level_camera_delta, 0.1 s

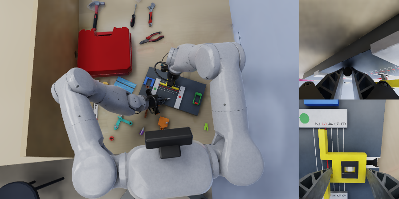R 129 1006 428, 0 100 1, 34 -1 94, 48. L 83 1024 318, 71 65 28, -36 0 93, 11. Camera 1057, 0 95 30, 100 0 0

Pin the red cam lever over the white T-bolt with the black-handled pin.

R501508500500500500457 L500500500500500500489
